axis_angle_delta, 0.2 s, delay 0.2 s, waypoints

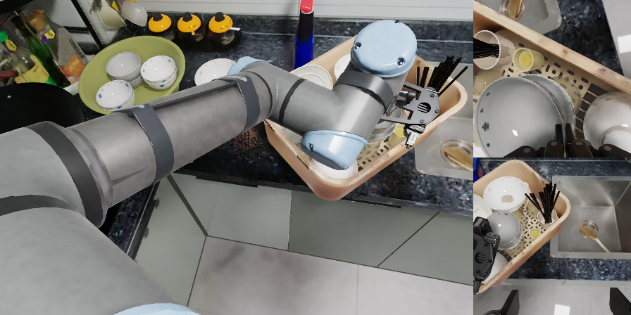R 369 -307 428, 50 2 -87, 3 -100 0, 88. L 503 -123 179, 32 -13 -94, -90 27 -34, 5. Camera 52 -4 761, 49 21 -85, 21 -97 -12

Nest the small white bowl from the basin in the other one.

left position: 0.0 0.0 -2.4; rotation: -0.84 -0.40 -0.37 0.2; gripper: 0.0
